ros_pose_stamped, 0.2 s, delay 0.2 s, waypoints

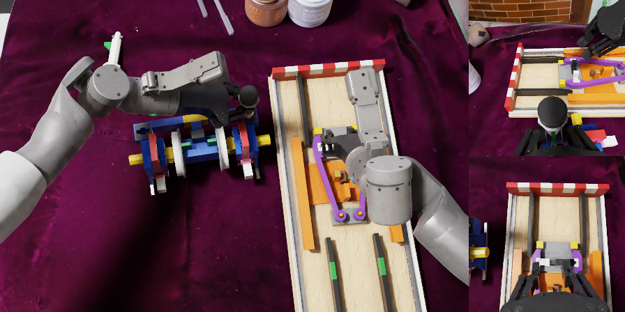R 503 -146 127, 60 13 -79, 21 -98 0, 29. L 548 15 133, 19 -85 -48, -98 -21 0, 18. Camera 126 13 1113, 32 2 -95, 6 -100 0
right_pose: {position: {x: 0.5029, y: -0.1464, z: 0.1270}, orientation: {x: -0.941, y: -0.101, z: -0.321, w: 0.033}}
right_gripper: {position: 0.0294}
left_pose: {position: {x: 0.5484, y: 0.0148, z: 0.1331}, orientation: {x: 0.671, y: -0.541, z: 0.397, w: 0.317}}
left_gripper: {position: 0.0179}

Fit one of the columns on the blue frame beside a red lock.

right_pose: {position: {x: 0.5030, y: -0.1461, z: 0.1268}, orientation: {x: -0.941, y: -0.103, z: -0.321, w: 0.035}}
right_gripper: {position: 0.0300}
left_pose: {position: {x: 0.5466, y: 0.0160, z: 0.1222}, orientation: {x: 0.672, y: -0.542, z: 0.394, w: 0.316}}
left_gripper: {position: 0.0000}
